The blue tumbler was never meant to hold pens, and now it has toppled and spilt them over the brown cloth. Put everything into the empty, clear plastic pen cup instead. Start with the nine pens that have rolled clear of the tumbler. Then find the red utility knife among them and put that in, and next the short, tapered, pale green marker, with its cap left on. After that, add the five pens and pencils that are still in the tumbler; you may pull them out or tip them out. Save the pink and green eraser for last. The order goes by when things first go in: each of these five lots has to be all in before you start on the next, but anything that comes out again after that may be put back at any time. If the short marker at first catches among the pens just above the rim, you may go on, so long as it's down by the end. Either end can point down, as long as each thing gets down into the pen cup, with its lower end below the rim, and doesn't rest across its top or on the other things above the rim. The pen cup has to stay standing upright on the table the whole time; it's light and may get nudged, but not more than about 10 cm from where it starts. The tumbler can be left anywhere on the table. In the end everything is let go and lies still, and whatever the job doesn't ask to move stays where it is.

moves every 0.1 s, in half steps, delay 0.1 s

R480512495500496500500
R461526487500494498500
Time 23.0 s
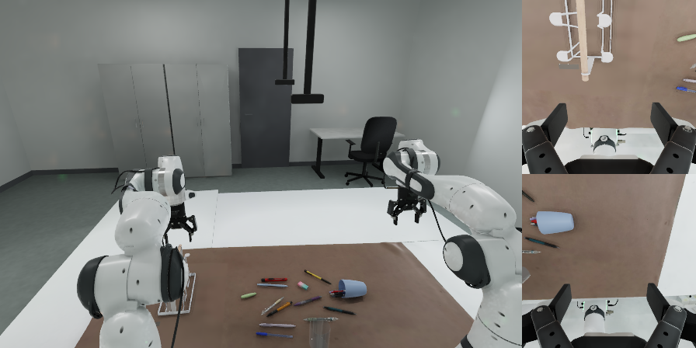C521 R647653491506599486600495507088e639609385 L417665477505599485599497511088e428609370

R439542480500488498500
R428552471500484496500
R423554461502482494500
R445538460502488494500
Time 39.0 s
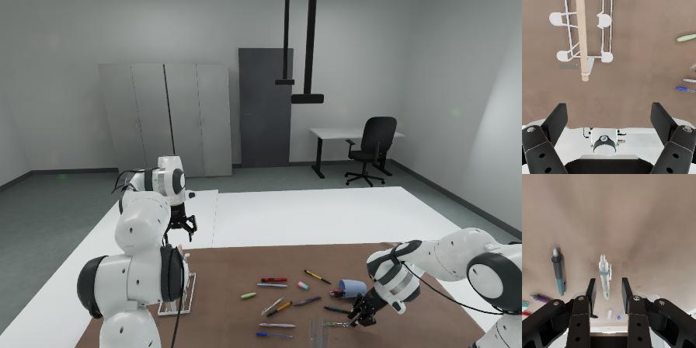C521 R588740453441581500498499400034e638606369 L417665477505599485599497511088e428609370

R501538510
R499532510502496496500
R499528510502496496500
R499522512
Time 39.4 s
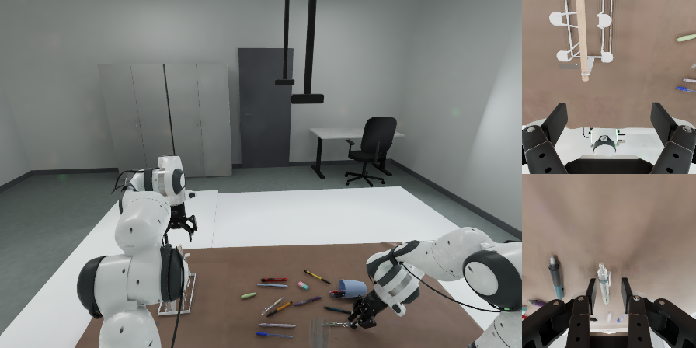C521 R588742453441581500499499400034e638606371 L417665477505599485599497511088e428609370

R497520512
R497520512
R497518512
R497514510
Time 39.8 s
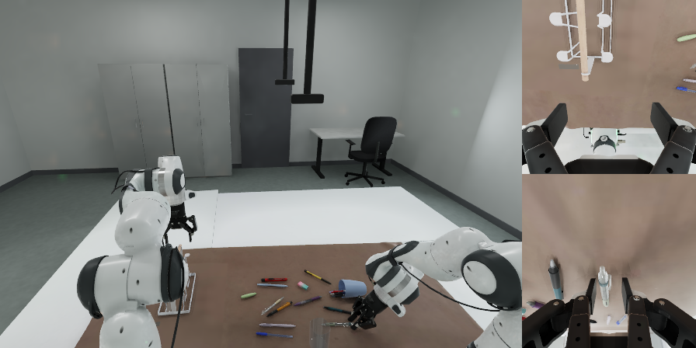C521 R588744453442581500500500400034e637606372 L417665477505599485599497511088e428609370

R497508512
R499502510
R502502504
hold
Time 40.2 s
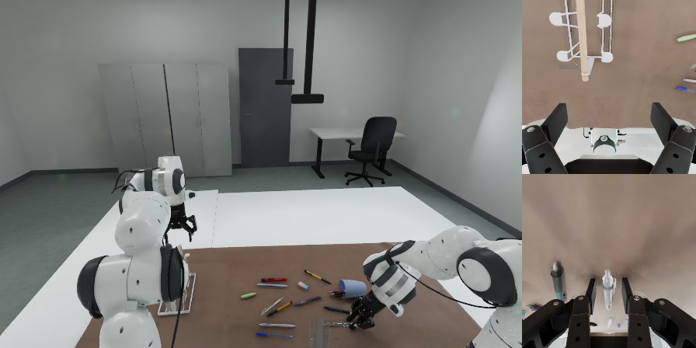C521 R588745454443582500500500400034e636606374 L417665477505599485599497511088e428609370

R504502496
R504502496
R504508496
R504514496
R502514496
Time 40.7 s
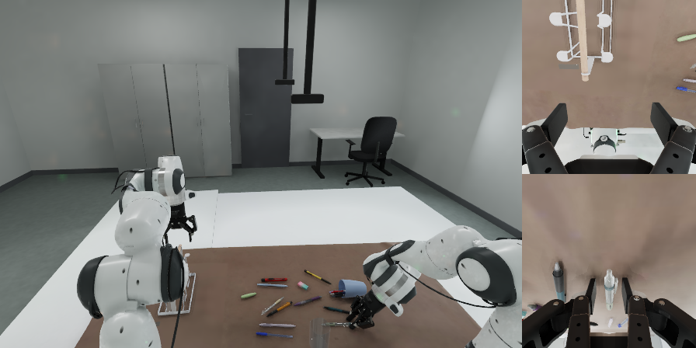C521 R587745455442582500500500400034e636606375 L417665477505599485599497511088e428609370

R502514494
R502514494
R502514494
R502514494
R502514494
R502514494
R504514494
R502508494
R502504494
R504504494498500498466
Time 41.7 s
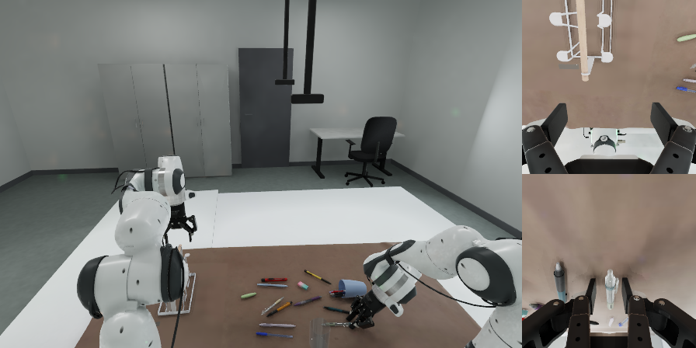C521 R587745455442581501500500400034e636606375 L417665477505599485599497511088e428609370

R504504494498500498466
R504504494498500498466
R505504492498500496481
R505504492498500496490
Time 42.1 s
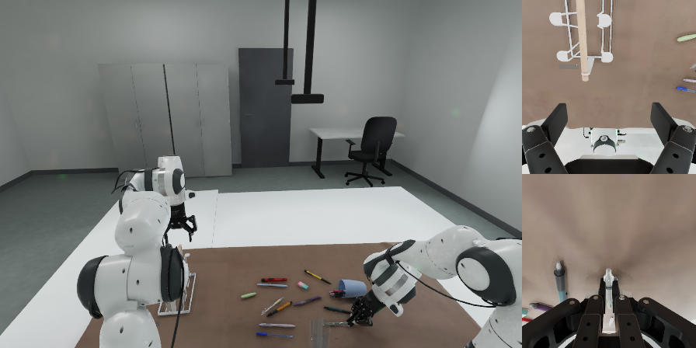C521 R587744455442581501500500400010e636606375 L417665477505599485599497511088e428609370

R505504492498500496490
R505504492498500496490
R505504492
R505504492
R505504492
R505504492
R505488492
R505472492
R503430492
R501386490
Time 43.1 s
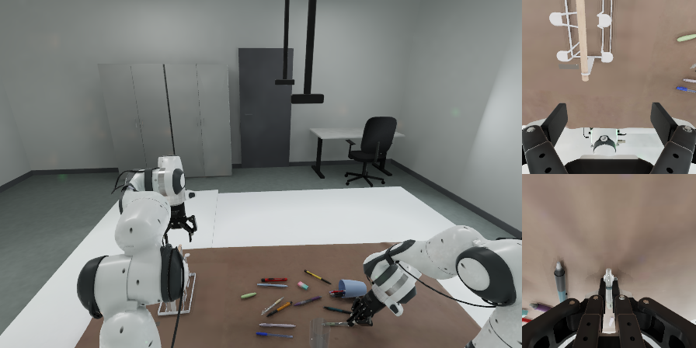C521 R588744455442582500500500400010e637606374 L417665477505599485599497511088e428609370

R493342487504490500490
R495358486508492503490
R499350482512486503490
R504368476516476501490
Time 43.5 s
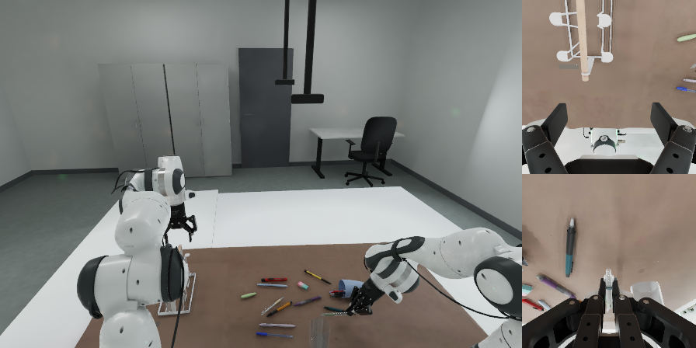C521 R585729456442582499504501400010e640606363 L417665477505599485599497511088e428609370

R504374474520464499490
R502384476524458500490
R502394478526454500490
R504404476526452500490
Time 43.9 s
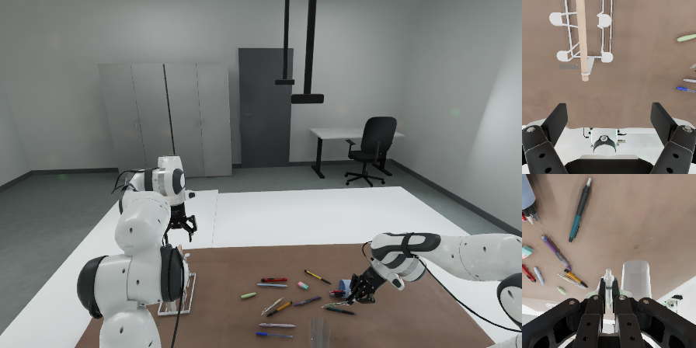C521 R583714454441581497521511403010e643606352 L417665477505599485599497511088e428609370

R504408476528450500490
R500412476528450500490
R498414474528450500490
R494418472528448502490
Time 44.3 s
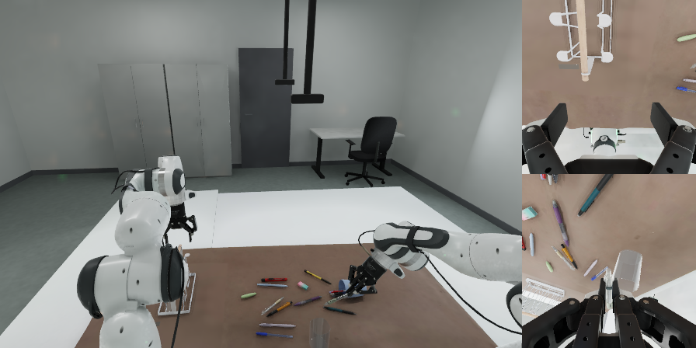C521 R581703453441580493543524413010e645607349 L417665477505599485599497511088e428609370

R494422470528448502490
R494426470528448502490
R494428468528450502490
R494430468528450504490
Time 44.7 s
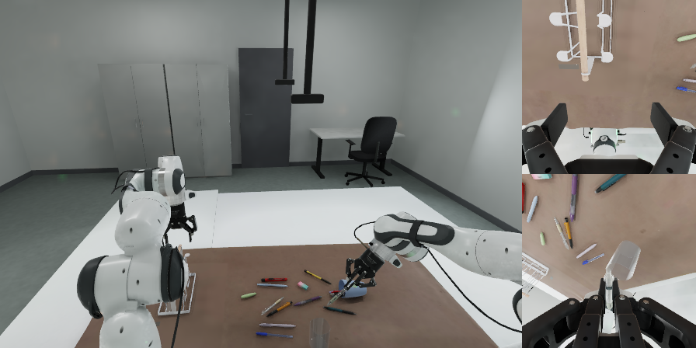C521 R578694451441580489562536431010e646607348 L417665477505599485599497511088e428609370

R494434468530450504490
R494438466530450504490
R494440466530450504490
R494442466528450506490
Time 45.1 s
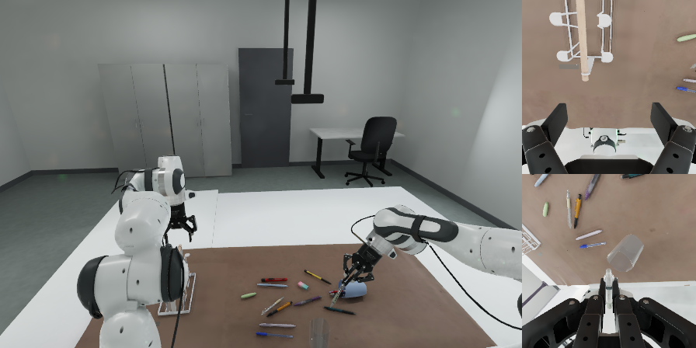C521 R574687449440579485575548454010e648608348 L417665477505599485599497511088e428609370

R496444466528450506490
R496448466528452506490
R496452466530452506490
R494456466530452506490
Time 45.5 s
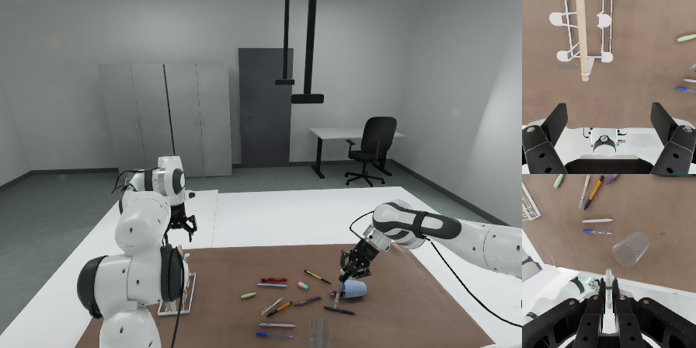C521 R570682447440578482580557480010e650608348 L417665477505599485599497511088e428609370

R494458466530450508490
R496460466528450508490
R496462466528452508490
R498466468528452508490
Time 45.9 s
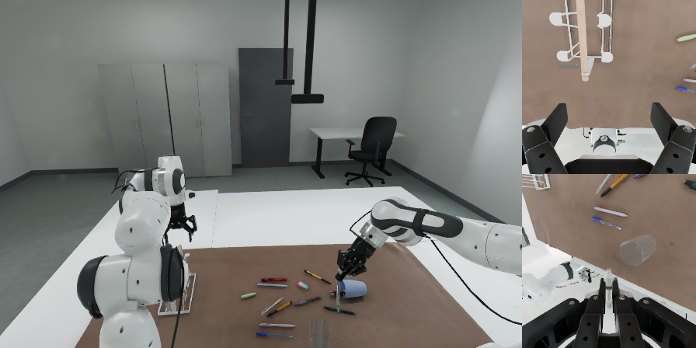C521 R566678444440577478577563508010e651608349 L417665477505599485599497511088e428609370

R496470470530452508490
R496474470529452510490
R496476472527452510490
R496478472527452510490
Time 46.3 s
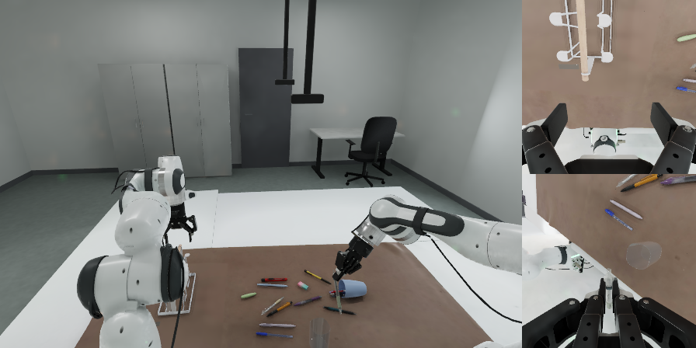C521 R563676442440576475568565535010e653608350 L417665477505599485599497511088e428609370

R496478474527452512490
R494482476527452512490
R494484478527452512490
R494486478527452514490
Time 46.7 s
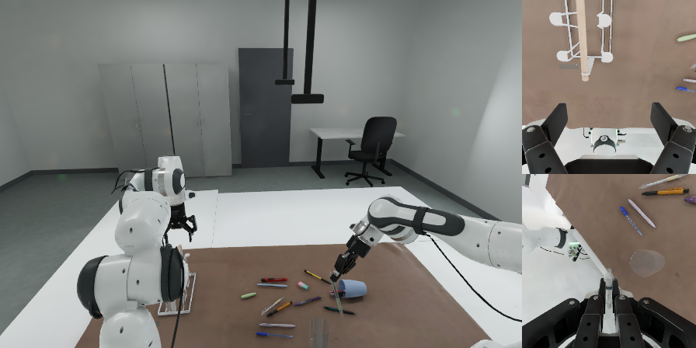C521 R560674439440575472551563558010e654608352 L417665477505599485599497511088e428609370

R491488479525452514490
R491490479525452514490
R491490479525454516490
R491492481525454516490
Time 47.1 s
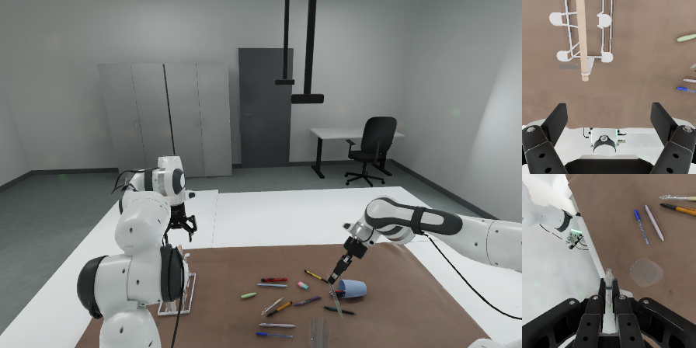C521 R557675437441574469530557577010e655608354 L417665477505599485599497511088e428609370

R491492481525454518490
R491492481525454520490
R489494481525454520490
R489494483525454522490
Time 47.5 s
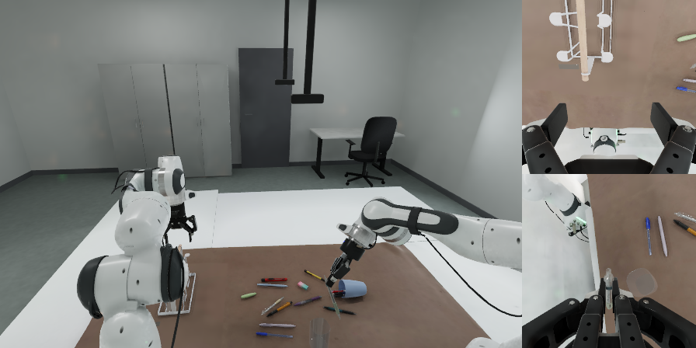C521 R555676435442573465506547588010e655607356 L417665477505599485599497511088e428609370

R487496483524456524490
R487496485522456524490
R487498485522458526490
R489498487522458526490
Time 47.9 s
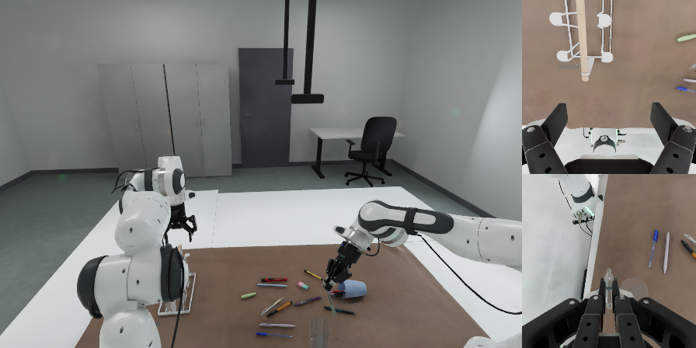C521 R553679433442572461481534592010e655607359 L417665477505599485599497511088e428609370

R489500487524458526490
R491502487524458528490
R491502487524458528490
R493504487522460528490
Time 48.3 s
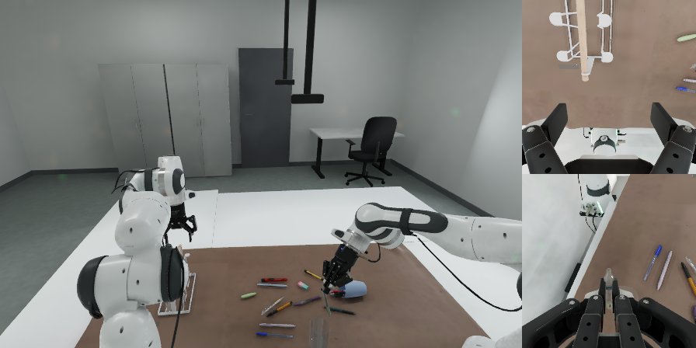C521 R552681433443570458457518588010e654607362 L417665477505599485599497511088e428609370

R495506488518464525490
R497504488515472521490
R497502488511478517490
R499502488507484513490
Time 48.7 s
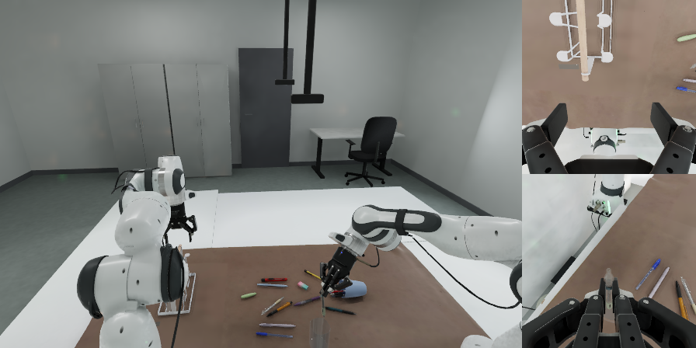C521 R551685432443569455440503580010e653607365 L417665477505599485599497511088e428609370

R499502488505486512490
R501500488503490510490
R501496488501494508490
R501492488500498506490
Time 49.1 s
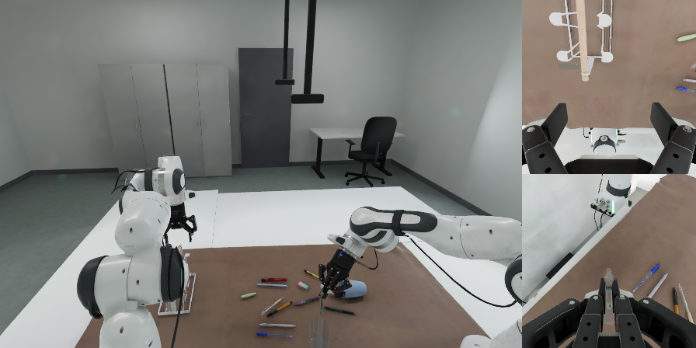C521 R551687432443568454435497576010e652607366 L417665477505599485599497511088e428609370

R501488486
R503486486
R503486486
R503488488
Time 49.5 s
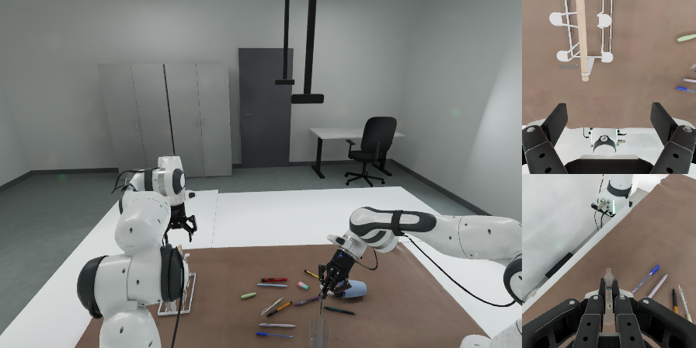C521 R550687432443568454434496575010e651607367 L417665477505599485599497511088e428609370

R505488488
R505490488
R507490488
R507492490
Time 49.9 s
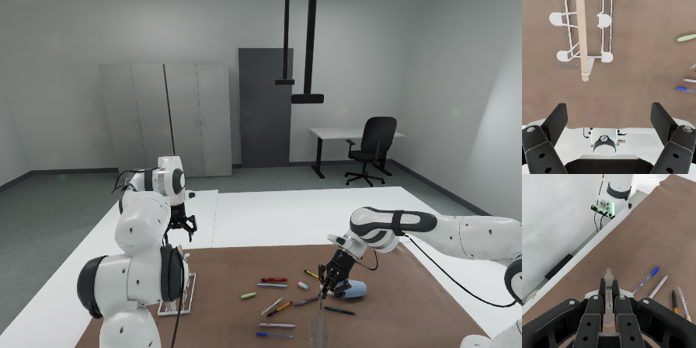C521 R550686432442567454434496575010e652607366 L417665477505599485599497511088e428609370

R504494494
R502498498
hold
hold
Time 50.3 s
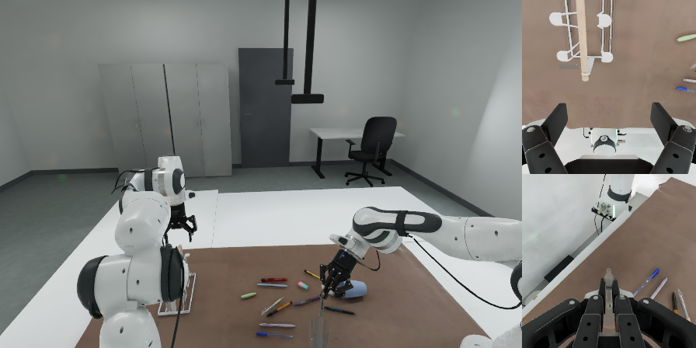C521 R551685431441567454434495575010e654607365 L417665477505599485599497511088e428609370

hold
hold
hold
hold
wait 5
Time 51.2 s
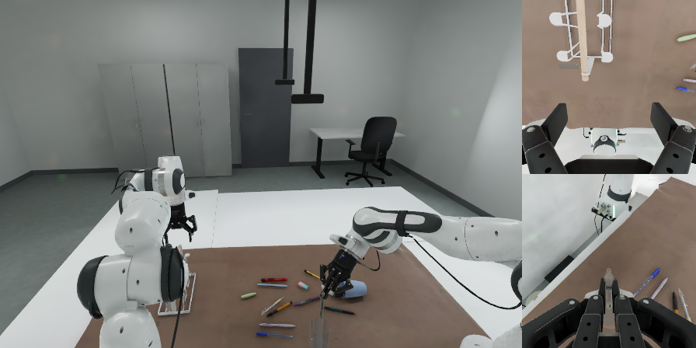C521 R551685430441567454435495576010e653607365 L417665477505599485599497511088e428609370

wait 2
R500522502
R500540500
R500566500
R500584500
R496596498
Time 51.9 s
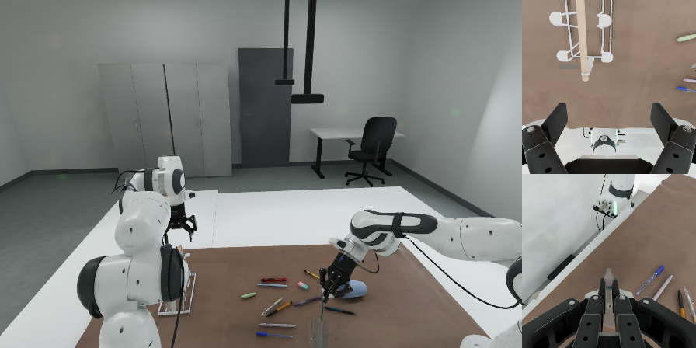C521 R551690430443567453435498576010e652607366 L417665477505599485599497511088e428609370

R494594496
R492570495
R492558495504498504490
R490546495504498504490
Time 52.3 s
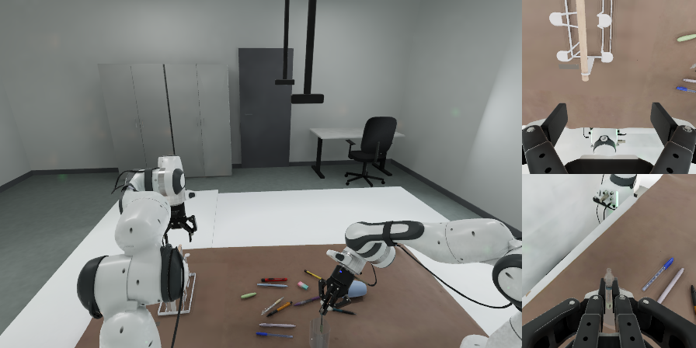C521 R551703429443567452434499576010e647606370 L417665477505599485599497511088e428609370

R490542495506500504490
R488540495506500504490
R490534493506500504490
R490528493506500504490
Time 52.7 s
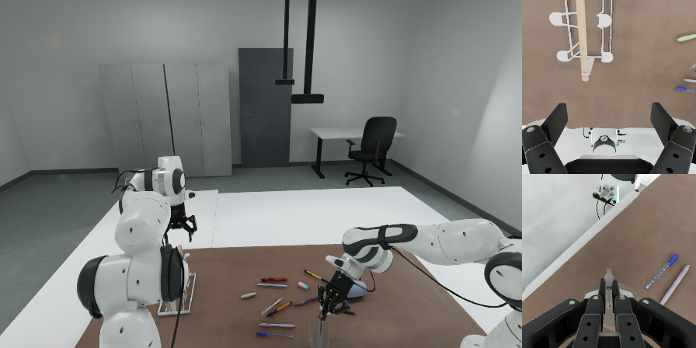C521 R551709429444567452434499576010e645606371 L417665477505599485599497511088e428609370

R490524495506500504490
R490524495506498506490
R490524495504498506490
R490526497504498504490
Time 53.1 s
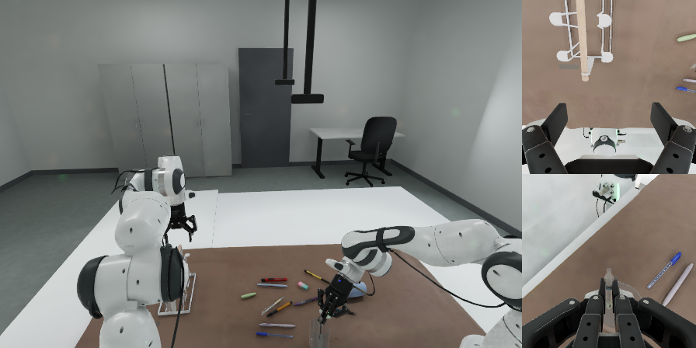C521 R551712428443567452434498576010e644606372 L417665477505599485599497511088e428609370

R492522499
R492516499506500504514
R492510499506500504512
R492506499506500504512
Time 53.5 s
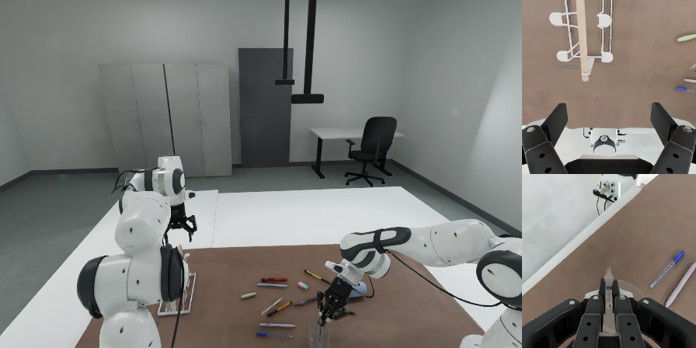C521 R550714428443567452434499575014e642606373 L417665477505599485599497511088e428609370

R492504497506500504505
R492504497506500504500
R494504496
R498502496
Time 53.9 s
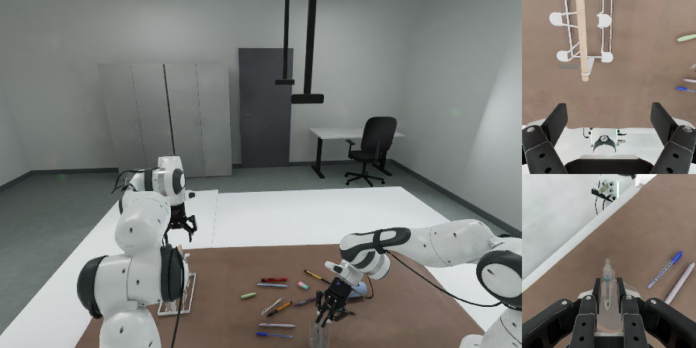C521 R550715428443567453434497575022e642606373 L417665477505599485599497511088e428609370

hold
R502496500
R502494500
R502494500
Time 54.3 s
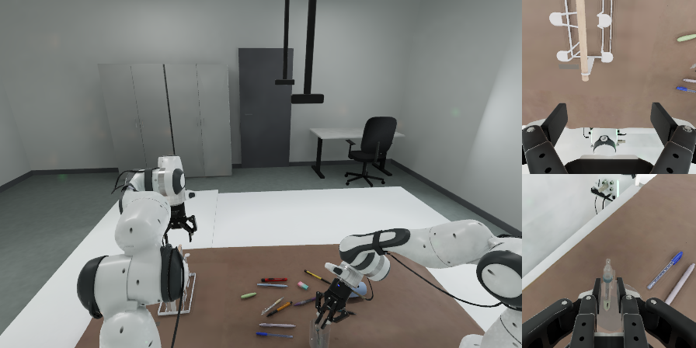C521 R549716428442567453434496575022e642606373 L417665477505599485599497511088e428609370

R502494500
R502494500
R502494498
R500494498
R500496498
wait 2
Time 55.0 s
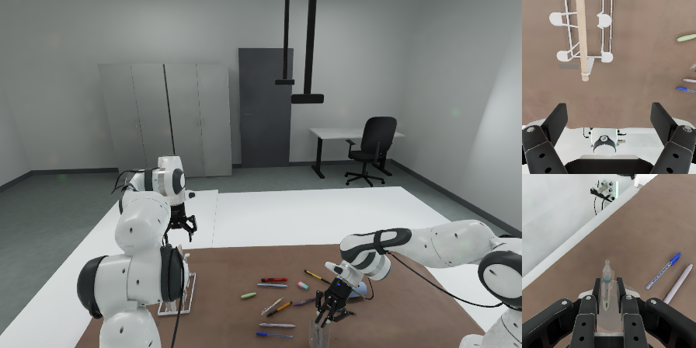C521 R549715428442567454434495575022e643606373 L417665477505599485599497511088e428609370

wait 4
R510478507
R517456513
R522440524505502484500
R528430534510502469500
R523438544515504455500
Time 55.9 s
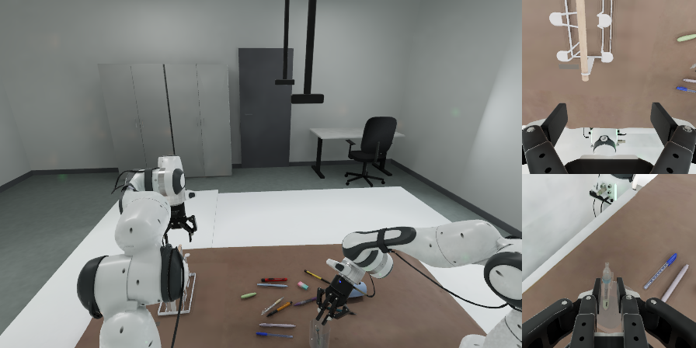C521 R551711429442568455435496576022e645606371 L417665477505599485599497511088e428609370

R515448551520506447500
R506470561522506443500
R499486570522508441500
R492502582522508441507
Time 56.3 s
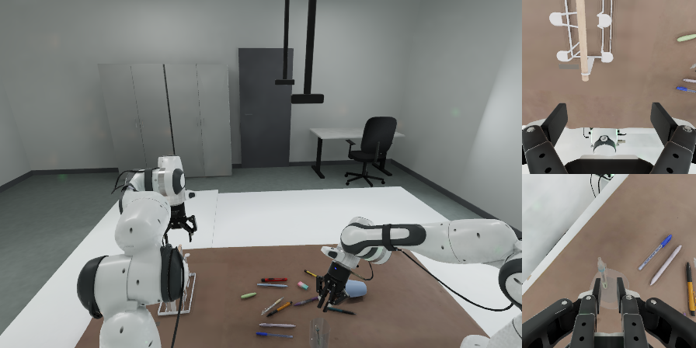C521 R552702435458583464438502579022e647606368 L417665477505599485599497511088e428609370

R488518593522508441507
R483534603522508439512
R478546611522510439505
R474558612524510440510
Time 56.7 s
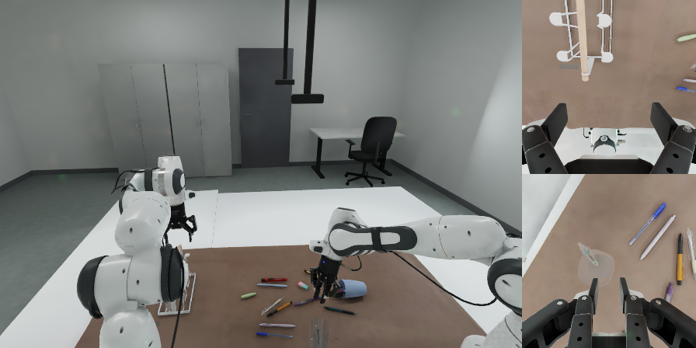C521 R551701444478595477444507583031e640606370 L417665477505599485599497511088e428609370

R472562614524510442505
R478552591517506455505
R478554587517506457505
R482558589519508455505
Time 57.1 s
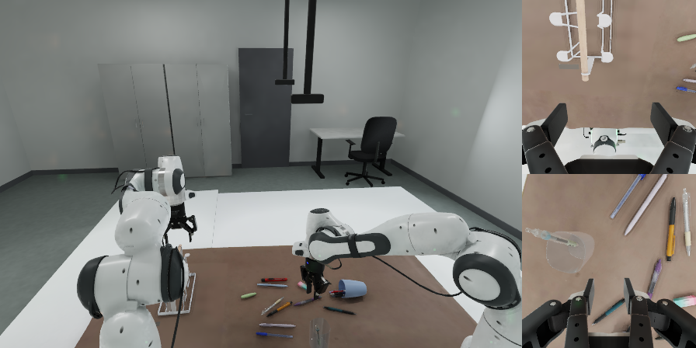C521 R547708456499599489450509586039e627608379 L417665477505599485599497511088e428609370

R487548577517506461505
R481558579521508459500
R478566581523508455500
R479558569521506461500
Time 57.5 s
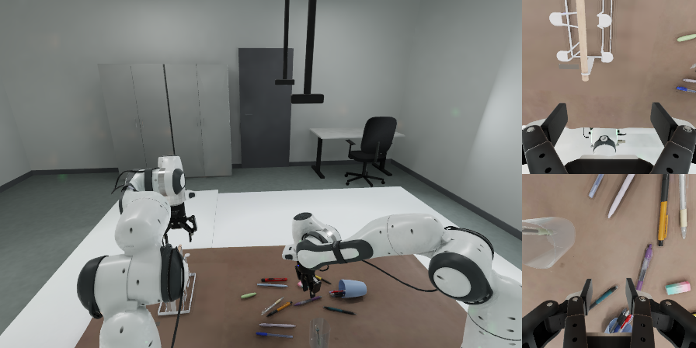C521 R547714464515599497456509589043e618611385 L417665477505599485599497511088e428609370

R475568568523506459500
R477576573525506456500
R482562563523506461500
R482572561525506460500
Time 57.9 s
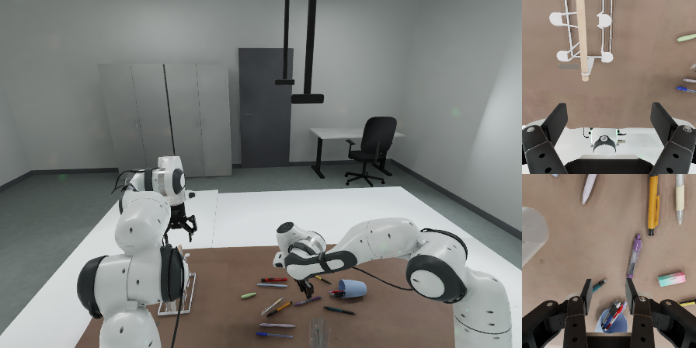C521 R545723471531595506461507592043e608617391 L417665477505599485599497511088e428609370

R484574561527506458500
R488562553525506464500
R487562545520504471500
R487558539516502477500
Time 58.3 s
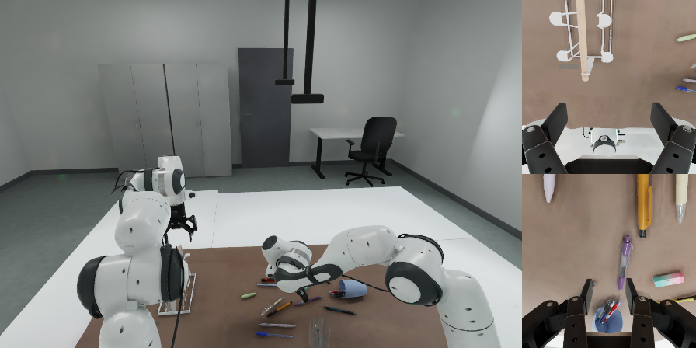C521 R544731476545588514465503594043e598624395 L417665477505599485599497511088e428609370

R492552536513500481500
R494546532511500483500
R494540528511498485500
R494536526509498487500
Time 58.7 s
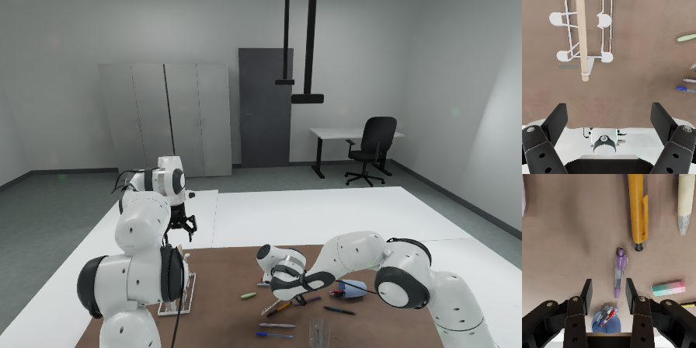C521 R543738478549585516466502594043e593628397 L417665477505599485599497511088e428609370

R494534526509498489500
R492532524509498489500
R492534526509498491500
R492534524509496491500
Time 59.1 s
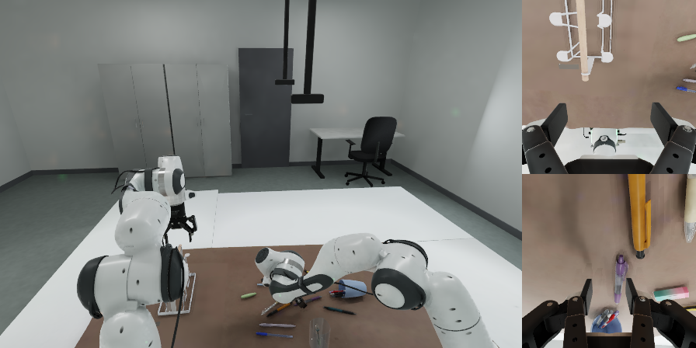C521 R544741478551584516467502594043e591630398 L417665477505599485599497511088e428609370

R490530525507496490500
R490526525507496492500
R490522525507496492500
R490518523507496492500
